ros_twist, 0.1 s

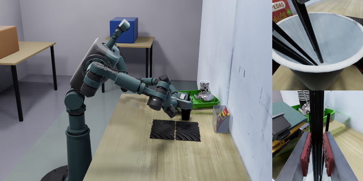R 768 37 121, 62 74 -26, 76 -65 -1, 12. L 762 42 65, 32 -88 -34, -94 -34 -1, 67. Base. Camera 388 -1814 881, 2 94 -34, 100 -3 0

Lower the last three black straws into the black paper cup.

right_twist: {linear: {x: 0.000, y: -0.002, z: -0.024}, angular: {x: -0.03, y: 0.03, z: 0.04}}
right_gripper: {position: 0.009}
left_twist: {linear: {x: 0.000, y: 0.000, z: 0.000}, angular: {x: 0.00, y: 0.00, z: 0.00}}
left_gripper: {position: 0.066}
cmd_vel: {linear: {x: 0.000, y: 0.000}, angular: {z: 0.00}}
